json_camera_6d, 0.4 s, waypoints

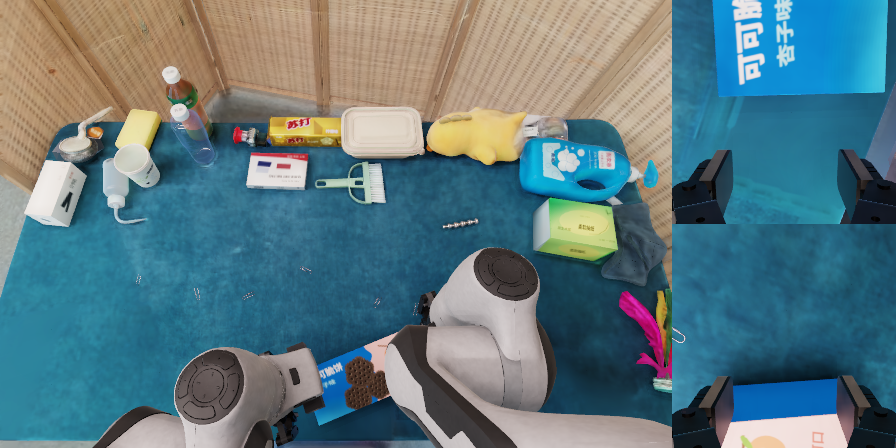R 177 214 723, -3 49 87, 34 82 -45, 52. L -87 300 688, 12 43 90, 34 83 -44, 52. Camera 834, 0 -38 -92
{"right": {"position": [0.177, 0.214, 0.723], "rotation": [0.939, -0.287, 0.192, 0.344, 0.822, -0.453], "gripper": 0.052}, "left": {"position": [-0.087, 0.300, 0.688], "rotation": [0.933, -0.356, 0.048, 0.339, 0.831, -0.441], "gripper": 0.052}}

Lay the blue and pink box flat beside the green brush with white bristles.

{"right": {"position": [0.174, 0.214, 0.729], "rotation": [0.935, -0.286, 0.207, 0.351, 0.822, -0.449], "gripper": 0.052}, "left": {"position": [-0.082, 0.304, 0.692], "rotation": [0.930, -0.364, 0.055, 0.348, 0.823, -0.449], "gripper": 0.052}}
